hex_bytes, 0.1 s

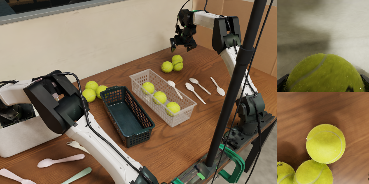R 244 543 1126, -12 91 39, 98 3 21, 92. L -449 587 606, -18 81 56, 89 -10 44, 65. Camera 655, 0 60 80, 100 -1 0

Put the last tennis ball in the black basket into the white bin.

800800800800800800000800800800803807804BED
